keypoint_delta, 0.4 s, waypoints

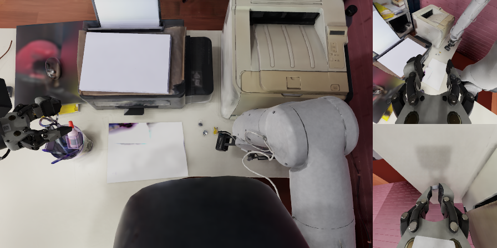R 248 962 133, 25 97 -6, 22 1 98, 15. L -273 561 144, 84 36 41, 49 -16 -86, 55. Camera 1017, 0 97 23, 100 0 0

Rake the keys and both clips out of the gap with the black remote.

R497522501503501514496500484 L500500500502499496498501504
